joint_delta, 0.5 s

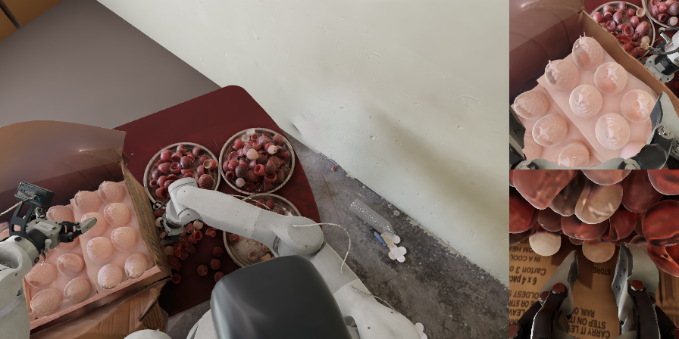R joints -19 -113 7 -42 153 43 -61, 362 282 50, -11 43 -90, -94 -33 -5, 35. L joints 128 -29 -162 -118 -7 -19 -76, 360 439 342, 75 -30 -58, -39 -92 -2, 126. Camera 43 17 1169, 42 -3 -91, -9 -100 -1

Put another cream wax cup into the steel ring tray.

R493489494518488505514499
